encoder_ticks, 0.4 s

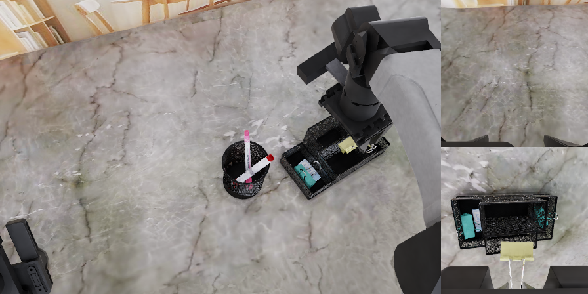R joints -8 117 115 -83 11 -25, 355 -322 157, 5 -19 -98, 27 -94 20, 16. L joints 8 66 64 -43 6 6, 299 251 198, 71 0 -70, 0 -100 0, 74. Camera 147 1 742, 42 -12 -90, -27 -96 0
1958,3374,3354,1099,2169,1769,16,2142,2800,2775,1559,2113,2111,74

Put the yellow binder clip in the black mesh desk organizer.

1957,3353,3323,1125,2171,1764,0,2142,2800,2775,1559,2113,2111,74
